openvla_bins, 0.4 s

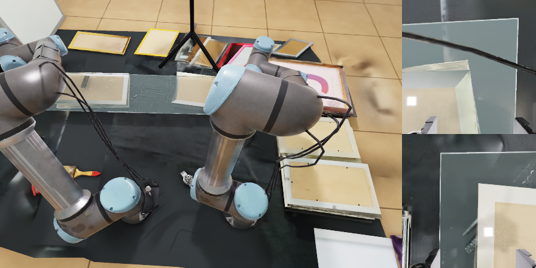R 211 -197 1080, -10 46 88, -99 -10 -6, 88. L -733 -219 1068, 5 47 88, -100 -2 7, 88. Camera 940, 2 -46 -89

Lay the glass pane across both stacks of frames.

127 121 137 128 127 127 255 128 122 137 128 128 128 254
